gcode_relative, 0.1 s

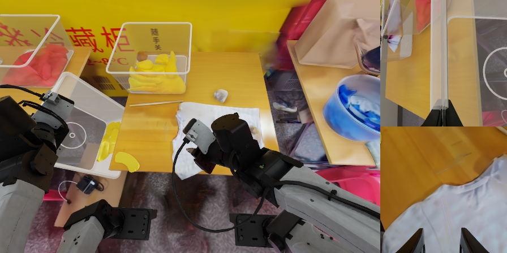R 216 5 87, 37 64 -68, 86 -51 0, 31. L 239 420 181, 56 68 -46, -2 -55 -83, 3. Camera 58 -4 547, 44 4 -90, 4 -100 -2

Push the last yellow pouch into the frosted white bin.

T1 G91 G1 X-2.5 Y13.0 Z-1.3 A0.3 B-0.3 C0.2 S26.8
T2 G91 G1 X0.0 Y0.0 Z0.0 A0.0 B0.0 C0.0 S0.0
